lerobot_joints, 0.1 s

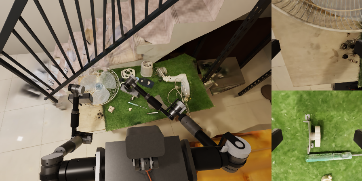R joints 153 -112 -130 -48 13 104 73, 540 23 83, 23 -13 -96, -50 -86 0, 77. L joints -111 -88 104 -111 -9 131 -16, 470 407 114, 0 0 -100, -4 -100 0, 82. Camera -5 19 1209, 46 -2 -89, -8 -100 -2
{"right_j1.pos": 152.9, "right_j2.pos": -111.7, "right_j3.pos": -130.4, "right_j4.pos": -47.9, "right_j5.pos": 12.7, "right_j6.pos": 103.5, "right_j7.pos": 72.7, "right_grip.pos": 94, "left_j1.pos": -111.3, "left_j2.pos": -88.0, "left_j3.pos": 103.7, "left_j4.pos": -111.1, "left_j5.pos": -9.4, "left_j6.pos": 131.0, "left_j7.pos": -16.1, "left_grip.pos": 100}

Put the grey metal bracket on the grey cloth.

{"right_j1.pos": 151.7, "right_j2.pos": -112.3, "right_j3.pos": -133.0, "right_j4.pos": -48.0, "right_j5.pos": 10.7, "right_j6.pos": 102.1, "right_j7.pos": 74.2, "right_grip.pos": 78, "left_j1.pos": -111.1, "left_j2.pos": -87.8, "left_j3.pos": 103.6, "left_j4.pos": -111.2, "left_j5.pos": -9.4, "left_j6.pos": 130.9, "left_j7.pos": -15.9, "left_grip.pos": 100}
